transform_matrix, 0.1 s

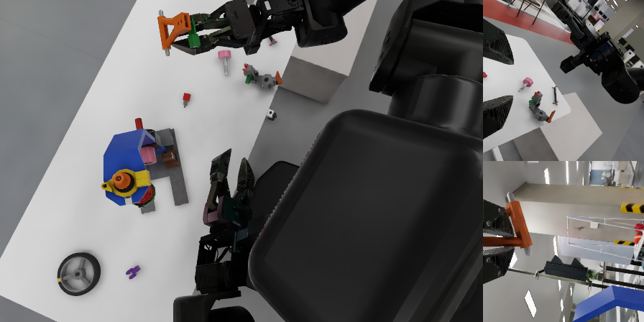R 421 -263 397, 74 66 12, -65 75 -12, 13. L 220 -95 314, 25 -88 -40, -78 6 -63, 42. Camera 161 16 958, 7 -16 -98, -93 -38 0
right matrix: 0.170 -0.650 0.741 0.421 -0.006 0.751 0.660 -0.263 -0.985 -0.116 0.124 0.397; gripper: 0.013
left matrix: -0.577 -0.778 0.249 0.220 -0.464 0.062 -0.884 -0.095 0.672 -0.625 -0.397 0.314; gripper: 0.042

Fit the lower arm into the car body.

right matrix: 0.154 -0.704 0.693 0.403 -0.072 0.692 0.718 -0.241 -0.985 -0.161 0.056 0.381; gripper: 0.000
